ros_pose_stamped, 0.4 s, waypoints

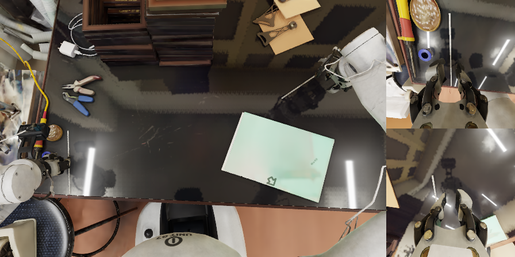R 508 -524 39, 13 -23 -96, -87 -49 0, 22. L 330 340 37, 26 1 -97, 3 -100 0, 23. Camera 252 -47 775, 19 -2 -98, -9 -100 0
right_pose: {position: {x: 0.5076, y: -0.5237, z: 0.0392}, orientation: {x: 0.856, y: -0.499, z: 0.116, w: 0.066}}
right_gripper: {position: 0.0220}
left_pose: {position: {x: 0.3305, y: 0.3401, z: 0.0375}, orientation: {x: -0.992, y: -0.013, z: -0.129, w: 0.002}}
left_gripper: {position: 0.0227}

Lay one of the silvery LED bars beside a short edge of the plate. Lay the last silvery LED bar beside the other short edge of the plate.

right_pose: {position: {x: 0.5035, y: -0.4452, z: 0.0356}, orientation: {x: 0.855, y: -0.502, z: 0.114, w: 0.066}}
left_pose: {position: {x: 0.3324, y: 0.3381, z: 0.0159}, orientation: {x: -0.991, y: -0.016, z: -0.130, w: 0.002}}
left_gripper: {position: 0.0140}
